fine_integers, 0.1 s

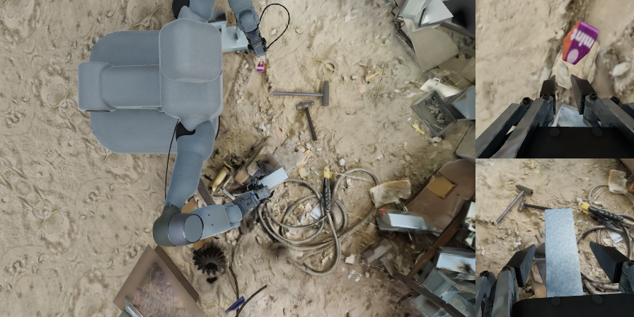R 267 -419 383, 56 32 -77, 50 -87 0, 75. L 261 203 44, 24 -31 -92, -93 -36 -12, 21. Camera 162 -244 2022, -2 -4 -100, 100 -2 -2
26716,-41890,38315,-27031,-7217,-9841,7465,26056,20345,4407,24247,-17080,5841,2062

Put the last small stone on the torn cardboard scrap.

26703,-41896,38304,-27027,-7220,-9846,7572,27070,21733,6105,26114,-14592,5659,4378
